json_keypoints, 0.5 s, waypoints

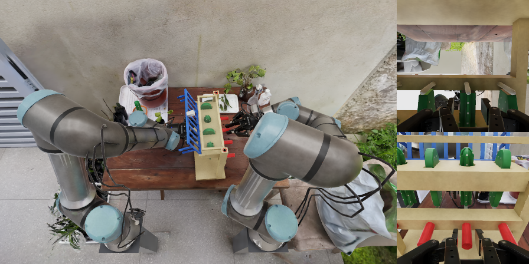R 421 -161 150, -6 86 -50, 100 7 -1, 30. L 414 -47 166, 7 -100 6, 100 7 0, 46. Camera -134 -17 1036, 52 0 -85, 0 -100 0
{"right": {"points": [428.8, -264.7, 210.0, 396.1, -162.8, 150.1, 446.3, -159.2, 149.8]}, "left": {"points": [406.3, 72.1, 158.1, 447.3, -45.3, 165.7, 381.1, -49.6, 165.4]}}

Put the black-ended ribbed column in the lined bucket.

{"right": {"points": [426.3, -254.3, 204.5, 394.3, -152.7, 144.1, 444.2, -149.4, 143.9]}, "left": {"points": [405.8, 58.0, 157.5, 437.2, -59.8, 165.6, 391.0, -63.1, 165.4]}}
